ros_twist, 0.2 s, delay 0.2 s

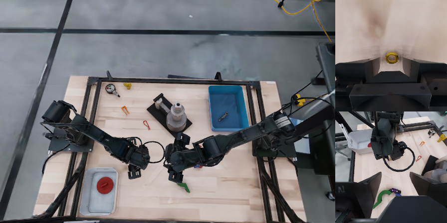R -118 22 198, 13 63 -77, 98 -19 1, 63. L -97 175 13, 3 -17 -99, 97 23 -1, 36. Camera -297 23 1031, 42 1 -91, 3 -100 1

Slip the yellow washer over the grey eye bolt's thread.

right_twist: {linear: {x: 0.006, y: 0.000, z: 0.001}, angular: {x: 0.00, y: 0.00, z: 0.02}}
right_gripper: {position: 0.027}
left_twist: {linear: {x: 0.004, y: -0.007, z: 0.005}, angular: {x: -0.02, y: -0.03, z: 0.01}}
left_gripper: {position: 0.000}
